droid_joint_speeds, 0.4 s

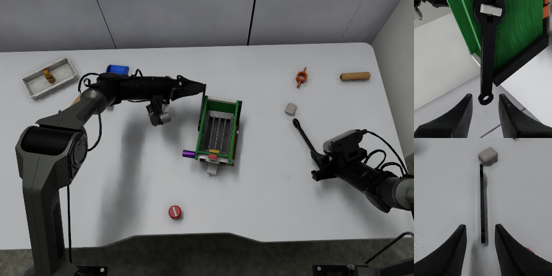R joints -17 97 -22 -55 -33 18, 316 -288 48, 67 32 -67, 42 -91 -2, 31. L joints -7 135 -92 -89 65 -116, 466 32 118, 17 -93 -32, 36 36 -86, 30. Camera 9 2 853, 40 0 -92, -1 -100 -1

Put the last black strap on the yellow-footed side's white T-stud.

[0.15, 0.27, -0.12, 0.35, -0.05, -0.25, 0.69, 0.00, 0.00, 0.00, 0.00, 0.00, 0.00, 0.70]
